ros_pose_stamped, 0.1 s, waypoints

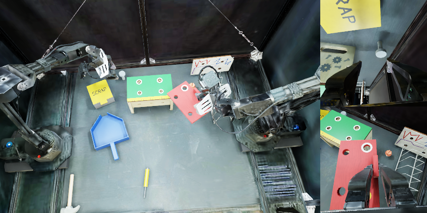R 117 -198 213, 68 37 -64, 51 -86 4, 10. L 324 158 103, 7 -33 -94, 97 25 -2, 54. Camera -287 -20 983, 42 -2 -91, -9 -100 -2
right_pose: {position: {x: 0.1167, y: -0.1976, z: 0.2132}, orientation: {x: -0.870, y: -0.246, z: -0.416, w: 0.097}}
right_gripper: {position: 0.0097}
left_pose: {position: {x: 0.3238, y: 0.1578, z: 0.1031}, orientation: {x: 0.601, y: 0.780, z: -0.113, w: 0.129}}
left_gripper: {position: 0.0537}

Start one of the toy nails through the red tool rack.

right_pose: {position: {x: 0.1476, y: -0.1726, z: 0.2330}, orientation: {x: -0.851, y: -0.298, z: -0.408, w: 0.143}}
right_gripper: {position: 0.0000}
left_pose: {position: {x: 0.3504, y: 0.1449, z: 0.1022}, orientation: {x: 0.595, y: 0.778, z: -0.127, w: 0.159}}
left_gripper: {position: 0.0547}
